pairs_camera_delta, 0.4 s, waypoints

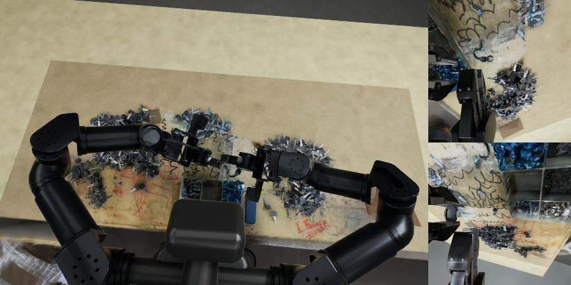R 47 61 1090, -74 -9 67, -63 -27 -73, 25. L 6 76 1063, 62 32 72, 71 17 -68, 25. Camera 1200, 2 -38 -93

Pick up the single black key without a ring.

R: position x=-2 y=+0 z=+0 rotation rx=+0.2 ry=-0.2 rz=-0.3 grip=-25 | L: position x=+9 y=+4 z=+11 rotation rx=+0.0 ry=+0.0 rz=-0.1 grip=-1
